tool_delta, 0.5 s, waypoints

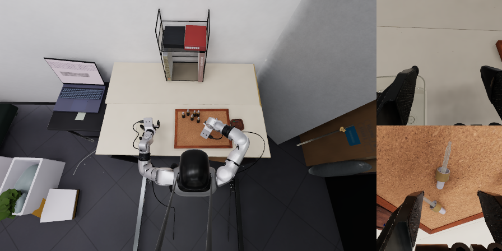R 137 963 359, 8 97 21, -84 -4 53, 56. L -245 937 389, 0 49 87, 100 -3 2, 64. Camera 1045, -1 93 36, 100 1 0

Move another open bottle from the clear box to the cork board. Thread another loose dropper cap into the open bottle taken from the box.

R488495514507513516501 L484415489537494480501
